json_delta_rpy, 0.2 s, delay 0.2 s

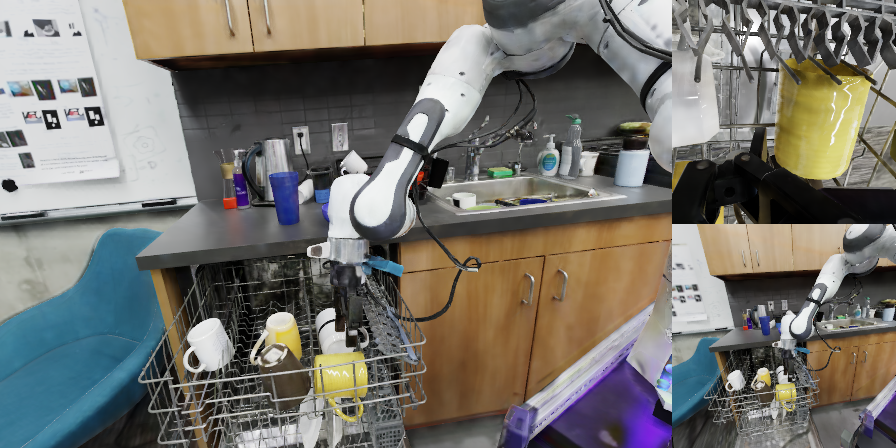R 427 295 -141, -22 26 -94, -92 27 29, 88. Camera -67 573 306, 83 -47 -32, -51 -86 -7

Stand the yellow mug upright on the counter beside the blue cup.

{"arm": {"position": {"x": -0.4, "y": 0.7, "z": -0.8}}}
